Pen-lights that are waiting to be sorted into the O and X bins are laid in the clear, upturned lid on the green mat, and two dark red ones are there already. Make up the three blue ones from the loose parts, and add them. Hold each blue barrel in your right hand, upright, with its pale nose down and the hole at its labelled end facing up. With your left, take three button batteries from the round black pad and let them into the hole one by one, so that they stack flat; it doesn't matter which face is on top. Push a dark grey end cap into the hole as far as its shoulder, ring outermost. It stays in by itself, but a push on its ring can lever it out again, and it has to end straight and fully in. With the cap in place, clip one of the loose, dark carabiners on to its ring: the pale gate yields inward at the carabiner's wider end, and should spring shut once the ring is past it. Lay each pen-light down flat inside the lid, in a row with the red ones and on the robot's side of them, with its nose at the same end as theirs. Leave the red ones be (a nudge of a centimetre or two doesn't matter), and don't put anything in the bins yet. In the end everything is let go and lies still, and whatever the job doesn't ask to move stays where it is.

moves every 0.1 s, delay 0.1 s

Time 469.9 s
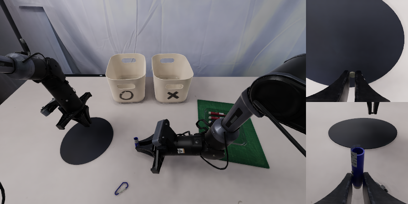C543 R488613316409536519521501598012 L445611335525597494522501597007

L537481478
L537481478
L537481478
L536481478
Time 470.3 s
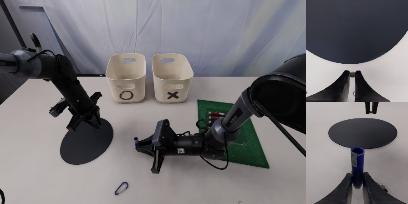C543 R488613316409536519521501598012 L457606329525597494523501597007

L536481478
L536481477
L534482477
L535482477
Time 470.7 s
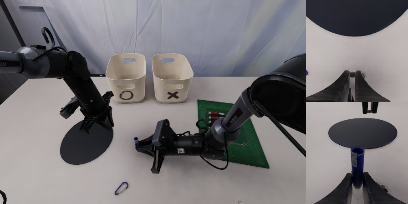C543 R488613316409536519521501598012 L470601324525597494522500597007

L535482479
L532483482
L520486488
L516491491
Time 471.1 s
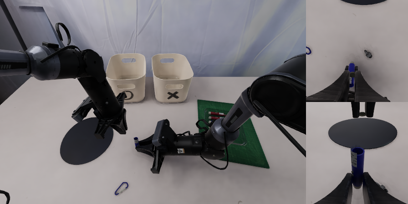C543 R488613316409536519521501598012 L482598318525596493522502598007

L516493493
L517494494
L515496495
L511498497
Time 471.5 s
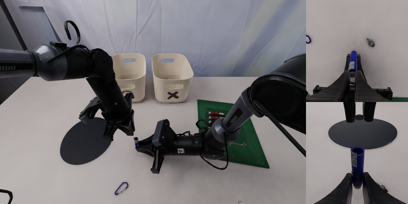C543 R488613316409536519521501598012 L488596315526596493522502598007

L507500498
L505502500
L505503500
L505504500
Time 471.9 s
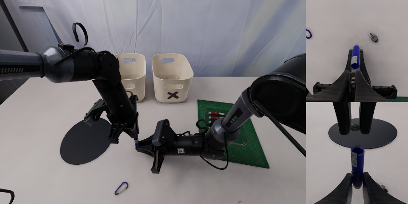C543 R488613316409536519521501598012 L490598314525596492522503598007

L505504500
L502502500
hold
hold
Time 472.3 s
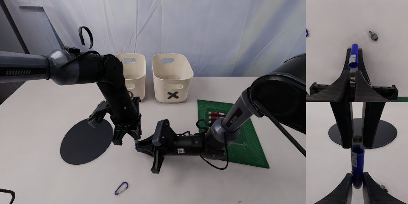C543 R488613316409536519521501598012 L492599314525597492522502598007

hold
hold
hold
L498502500
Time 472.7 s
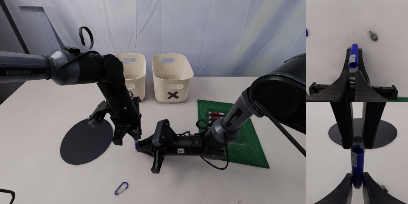C543 R488613316409536519521501598012 L492599314525597492521502598007

L498505500
L498506500
L498507501
L499508501
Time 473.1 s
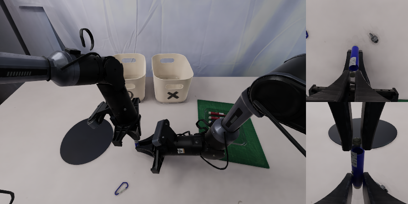C543 R488613316409536519521501598012 L491600314524597493521502598007

L499506501
L499504501
L499502500
hold
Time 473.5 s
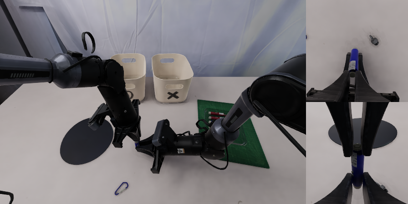C543 R488613316409536519521501598012 L491602314524597493520502598007

hold
hold
hold
L500501501
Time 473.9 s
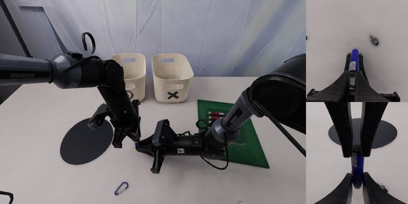C543 R488613316409536519521501598012 L491602314524597493521502598007

L501502501
hold
hold
hold
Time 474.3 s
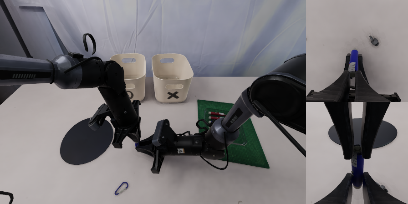C543 R488613316409536519521501598012 L491602314524597493522502598007

hold
L500500500500499500514
L500500500500499500507
hold
hold
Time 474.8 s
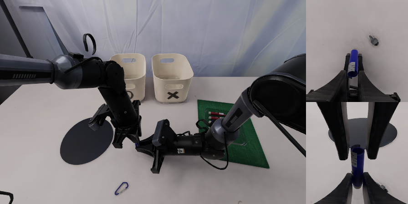C543 R488613316409536519521501598012 L491602314524597493522502598015

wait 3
L496495501502502500500
L493490502504504500500
L491490503510509501500
L491492503516514502500
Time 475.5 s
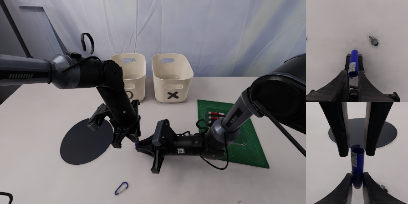C543 R488613316409536519521501598012 L491601314524597494523501597014

R512500495500502498490 L491495504519518503500
R524500490499504496490 L492496505520520503500
R533500485498505494490 L493496505520521503500
R536499485499506493490 L493496505520521503500
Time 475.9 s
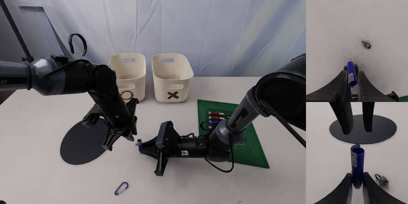C543 R492613313410538520523502597012 L487601315522597507538484591014

R536502486499506492490 L494496505520521504500
R535505487499506492490 L494495505520521504500
R529512489499506492490 L495495505520522504500
R524518491499506493490 L495495505519522504500
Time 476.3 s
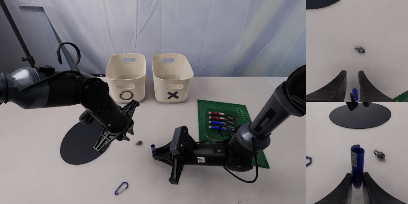C543 R504614308414545525529502596012 L484601315522595522557470576014

R517519494500504494490 L496495505519522505500
R513519496500503496490 L496495505519522505500
R508516498500502498490 L497496505519523505500
R505513499 L498496505518523506500
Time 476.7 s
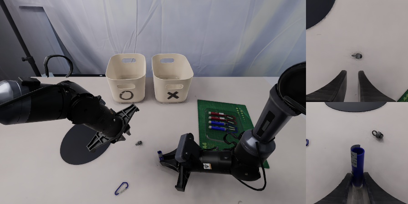C543 R509619307418551528533501595012 L481602316523591534573461555014

R503508499 L499497505518523506500
R503506498 L500497504518523506500
R503507498 L501498504518524506500
R504507498 L502498504518524506500
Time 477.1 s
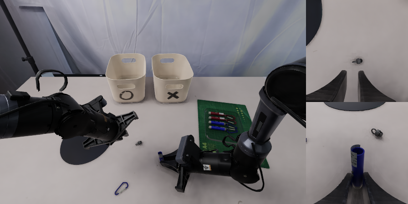C543 R509620307418549529533500594012 L479603317527586543586458530014

R504506498 L503498504517524506500
R504506498 L503499505517523506500
R503506498 L504500505517523507500
R503506498 L504501504516523506500
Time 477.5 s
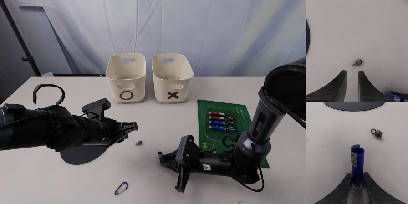C543 R509620307418549529533500594012 L479605318533581549592462501014

R503505499 L505503504516524507500
R502505498 L505505504515524507500
R502505498 L505506503514524507500
R502505498 L506506502514524506500
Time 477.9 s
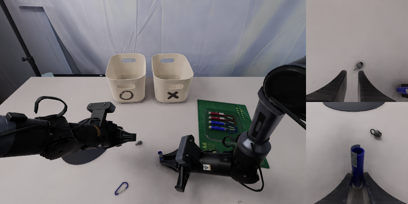C543 R509620307418548529533500594012 L479606319540575552592471472014

R502504498 L506507501513524505500
R502504498 L506507502514524505500
R502504498 L507508501514525504500
R502504498 L507508501514526504500
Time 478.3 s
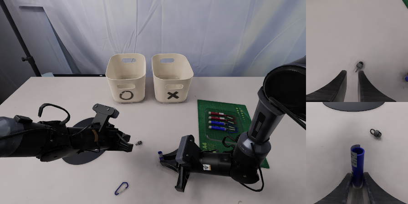C543 R509620307418548529534500594012 L479610320548571551583481448014

R502504498 L507508501514525502500
R501503498 L507509500514526501500
R501503498 L508509499514526499500
R501503498 L508509499514526498500
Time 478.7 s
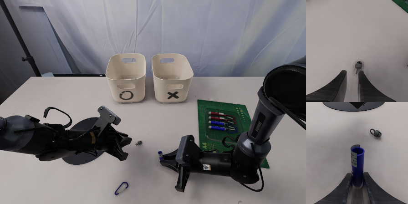C543 R509620307418548529534500594012 L481613321560566546567491426014

R501503498 L507510498510519498500
R501503498 L506510499507511498500
R501503498 L505508501504506498500
R501503498 L504506502503503499500
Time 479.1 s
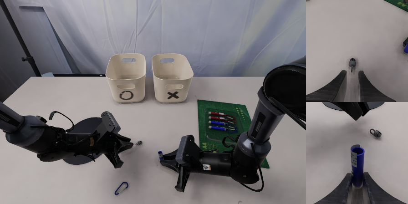C543 R509620307418548530534500594012 L482618320569561539552496414014

R501503498 L502505503503502499500
R501503498 L502505504503501499500
R501503498 L502506503503501499500
R501503498 L502504503
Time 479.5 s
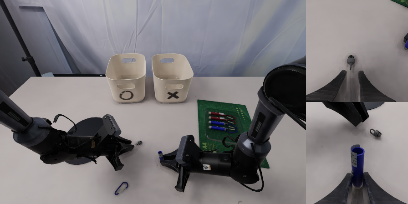C543 R509620307418548530534500594012 L482621320570561538550497414014

R501503498 L502502503
R501503498 L502499502
R501503498 L502498502
R501503498 L502498502
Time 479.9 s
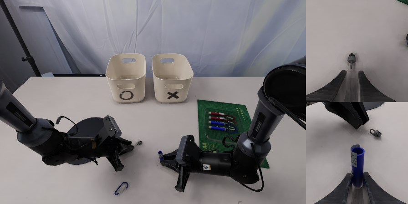C543 R509620307418548530534500594012 L482622321570560539550498413014

R501503498 L502498502
R501503498 L502498502
R501503498 L501498501
R501503498 L501499501
R501503498
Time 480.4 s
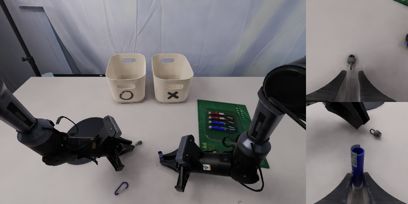C543 R509620307418548530534500594012 L483622321570560539550498413014

R501503498
R501503498
R501503498
R501503498
R501503498 L503505503
R501503498 L506509505500501500500
R501503498 L507511506
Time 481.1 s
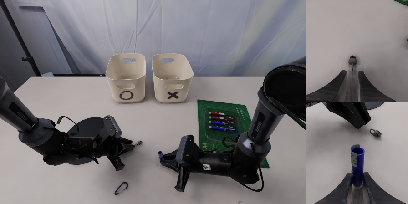C543 R509620307418548530534500594012 L483623322570559539550498413014

R501503498 L508510505
R501503498 L508507504
R501503498 L509505504
R501503498 L506502502
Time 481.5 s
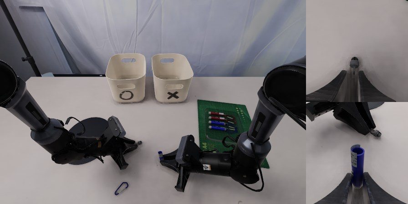C543 R509620307418548530534500594012 L485626324570559539550498413014

R501503498 L503502500
R501503498 L501502498
R501503498 L501502498
R501503498 L500502498499501500486
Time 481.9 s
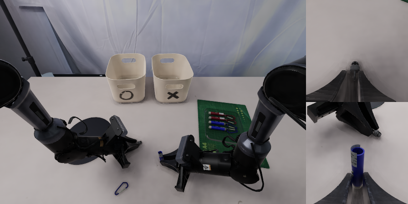C543 R509620307418548530534500594012 L486626325571559539550499413014

R501503498 L500502498499501500486
R501503498 L500503498
R501503498 L500502498
R501503498 L499502498
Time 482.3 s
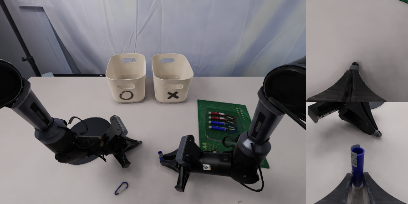C543 R509620307418548530534500594012 L487626325571558539549499413002

R501503498 L499502498
R501503498 L499502498
R501503498 L501489498499499501498
R501503498 L502475499498498502498
R501503498 L501475499495491504498
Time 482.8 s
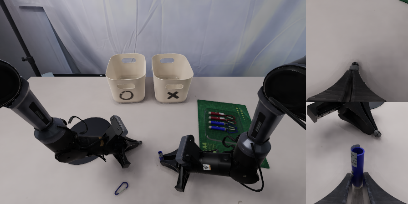C543 R509620307418548530534500594012 L487625325571559539549498413002

R501503498 L501480498492485505498
R501503498 L500487498489480505498
R501503498 L497490499487477504498
R501503498 L497490500487476502498
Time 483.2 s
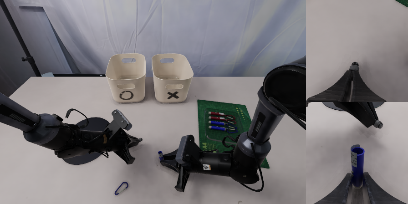C543 R509620307418548530534500594012 L487619323561568542561495421002

R501503498 L498489501487475501498
R501503498 L499487502488475499498
R501503498 L499487501488475498498
R501503498 L500488501488476497498
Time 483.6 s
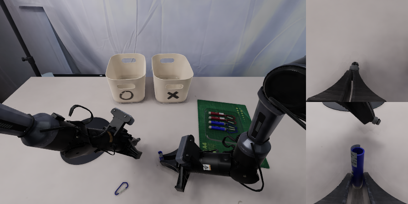C543 R509620307418548530534500594012 L486618322546576545579488440002

R501503498 L500488500487476496498
R501503498 L501488500487476495498
R501503498 L501488499487477495498
R501503498 L502488499487477495498
